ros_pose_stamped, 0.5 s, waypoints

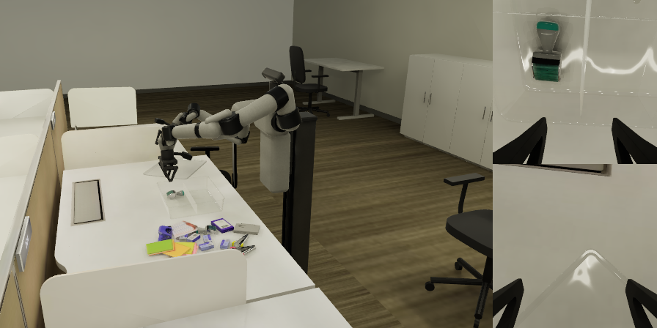R 502 -406 167, 72 13 -68, 17 -99 -1, 89. L 516 -56 120, 0 1 -100, -8 100 1, 55. Base. Camera 770 1770 845, -30 -89 -34, -95 32 0
right_pose: {position: {x: 0.5025, y: -0.4064, z: 0.1668}, orientation: {x: -0.914, y: -0.075, z: -0.397, w: 0.039}}
right_gripper: {position: 0.0890}
left_pose: {position: {x: 0.5163, y: -0.0558, z: 0.1196}, orientation: {x: -0.040, y: 0.999, z: 0.004, w: 0.000}}
left_gripper: {position: 0.0548}
base: {forward: 0.0000, left: 0.0000, turn_left: 0.000}

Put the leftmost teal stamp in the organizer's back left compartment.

right_pose: {position: {x: 0.5025, y: -0.4064, z: 0.1667}, orientation: {x: -0.914, y: -0.075, z: -0.397, w: 0.039}}
left_pose: {position: {x: 0.5185, y: 0.1346, z: 0.1153}, orientation: {x: -0.303, y: 0.952, z: 0.024, w: 0.024}}
left_gripper: {position: 0.0555}
base: {forward: -0.0002, left: 0.0001, turn_left: 0.000}
